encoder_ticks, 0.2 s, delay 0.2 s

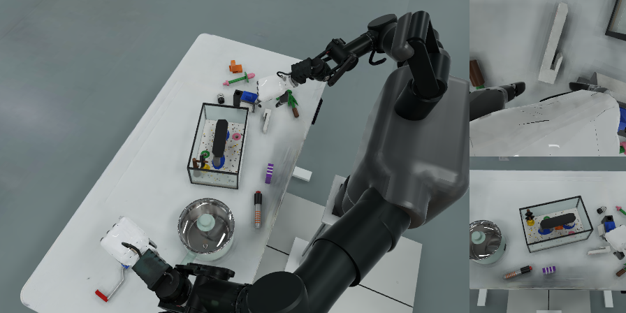R joints 26 -43 35 110 -123 29 -31, 355 -229 55, 0 0 -100, 90 44 0, 51, tips -29 90 192, -31 172 206, -32 117 142, -51 122 141, -69 129 139. L joints -91 66 37 -73 62 15 -21, 473 389 201, 26 -34 -90, 92 -19 34, 43, tips 11 92 200, 12 165 210, 20 115 147, 38 118 146, 56 125 146. Camera 148 525 1002, 21 -46 -86, -91 -41 0
2341,1553,2451,3303,653,2381,1695,51,-29,90,192,-31,172,206,-32,117,142,-51,122,141,-69,129,139,1018,2794,2473,1217,2750,2222,1805,43,11,92,200,12,165,210,20,115,147,38,118,146,56,125,146

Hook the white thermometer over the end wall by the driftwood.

2321,1578,2456,3274,615,2371,1712,40,-29,93,192,-31,168,206,-32,117,142,-51,122,141,-69,129,139,1018,2794,2473,1217,2750,2222,1805,49,11,93,200,12,164,210,20,115,147,38,118,146,56,125,146
